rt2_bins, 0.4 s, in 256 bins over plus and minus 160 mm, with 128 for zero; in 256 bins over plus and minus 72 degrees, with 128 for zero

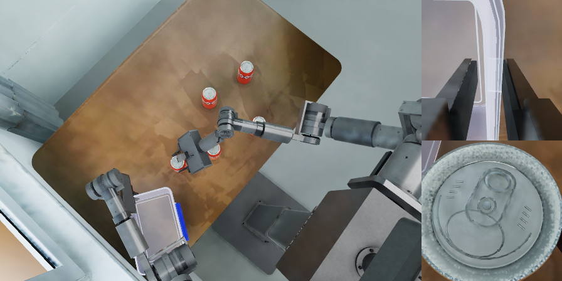R 540 72 99, 32 59 -74, 88 -48 0, 65. L 585 284 86, -18 -8 -98, 81 -58 -10, 14. Camera 337 107 1316, 13 -15 -98, -78 -63 0

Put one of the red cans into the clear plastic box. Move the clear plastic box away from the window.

0 128 127 136 128 128 128 179 128 127 128 128 128 128 255
